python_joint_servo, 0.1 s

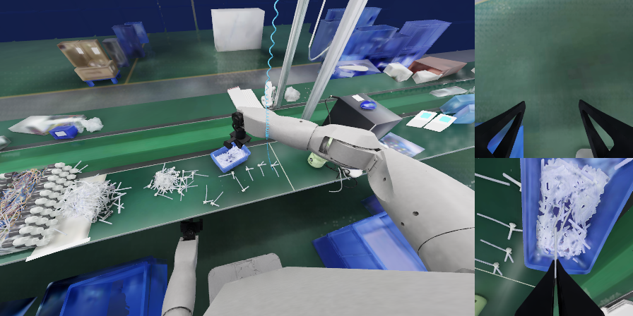R joints -68 -25 83 64 16 -7 79, 700 -80 89, 0 0 -100, 84 54 0, 2. L joints -8 7 -2 -61 -3 13 -1, 461 294 -320, 64 8 -76, -7 -98 -17, 89. Torso joints -309. Base. Head -12 53. Camera 169 47 710, 59 -12 -80, -20 -98 0
right.servo_j([-1.188, -0.434, 1.444, 1.126, 0.281, -0.130, 1.381])
right.gripper.move(0.002)
left.servo_j([-0.141, 0.116, -0.033, -1.066, -0.056, 0.233, -0.019])
left.gripper.move(0.089)
torso.move(-0.309)
base.move(0.000, 0.000, 0.000)
head.move(-0.206, 0.923)

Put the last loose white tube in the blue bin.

right.servo_j([-1.191, -0.384, 1.451, 1.072, 0.284, -0.093, 1.381])
right.gripper.move(0.000)
